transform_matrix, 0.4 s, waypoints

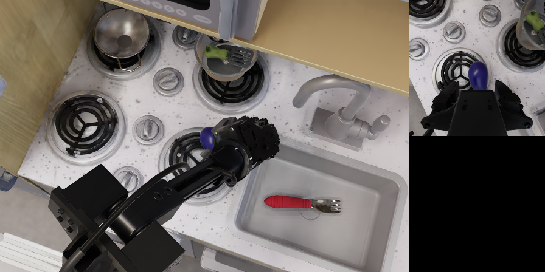R 308 -91 151, 18 34 -92, 89 -45 1, 56. Camera 82 -136 888, 29 10 -95, 31 -95 0
matrix: 0.412 0.892 0.185 0.308 0.823 -0.452 0.345 -0.091 0.391 0.010 -0.920 0.151; gripper: 0.056

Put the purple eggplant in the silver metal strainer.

matrix: 0.404 0.895 0.188 0.315 0.826 -0.445 0.347 -0.078 0.394 0.016 -0.919 0.111
